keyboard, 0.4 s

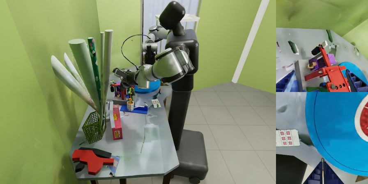R 115 728 1254, 2 100 -7, -13 7 99, 4. L -123 589 996, -60 44 66, 36 -59 72, 82. Camera 886, 0 57 82, 100 0 0

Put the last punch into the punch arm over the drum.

R> a29 r42 s92 k26 e31 l10 x4
